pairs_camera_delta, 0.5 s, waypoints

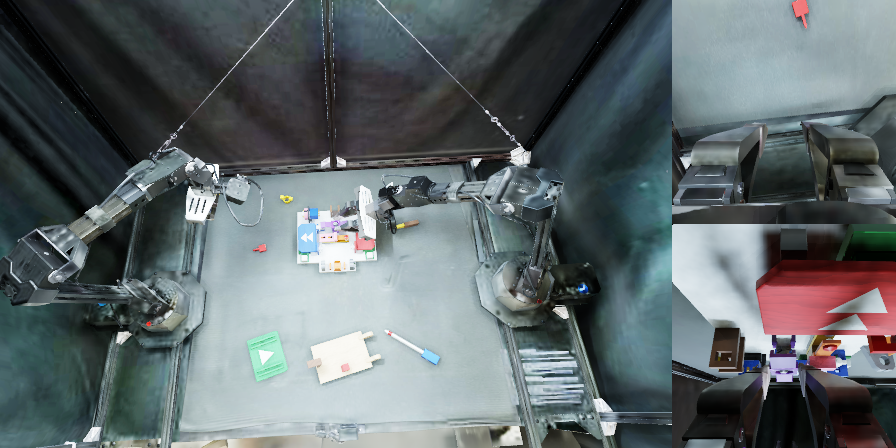R 4 -1 1093, -73 33 59, 5 90 -43, 24. L -314 -32 982, 2 44 90, -9 89 -44, 27. Camera 1036, -2 -43 -90

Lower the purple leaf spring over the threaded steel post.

R: position x=+3 y=+3 z=+8 rotation rx=-0.4 ry=+0.4 rz=+0.1 grip=-24 | L: position x=+0 y=+0 z=+0 rotation rx=+0.0 ry=+0.1 rz=+0.0 grip=+1
